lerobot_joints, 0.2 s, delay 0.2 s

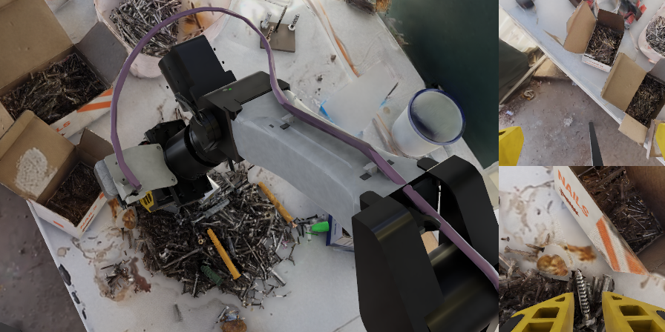R joints 48 119 79 -41 -30 -86, 213 49 32, -28 43 -86, 71 70 12, 19. L joints 13 76 99 -83 6 10, 275 356 328, 51 2 -86, 2 -100 -1, 94. Camera -3 -7 718, 39 -9 -92, 27 -94 21
{"right_j1.pos": 48.1, "right_j2.pos": 119.4, "right_j3.pos": 79.4, "right_j4.pos": -41.2, "right_j5.pos": -29.8, "right_j6.pos": -86.0, "right_grip.pos": 21, "left_j1.pos": 12.8, "left_j2.pos": 75.9, "left_j3.pos": 98.9, "left_j4.pos": -82.6, "left_j5.pos": 5.7, "left_j6.pos": 10.3, "left_grip.pos": 100}

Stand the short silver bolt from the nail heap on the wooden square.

{"right_j1.pos": 48.1, "right_j2.pos": 121.1, "right_j3.pos": 78.3, "right_j4.pos": -39.2, "right_j5.pos": -29.5, "right_j6.pos": -85.5, "right_grip.pos": 21, "left_j1.pos": 12.8, "left_j2.pos": 75.9, "left_j3.pos": 98.9, "left_j4.pos": -82.6, "left_j5.pos": 5.7, "left_j6.pos": 10.3, "left_grip.pos": 100}
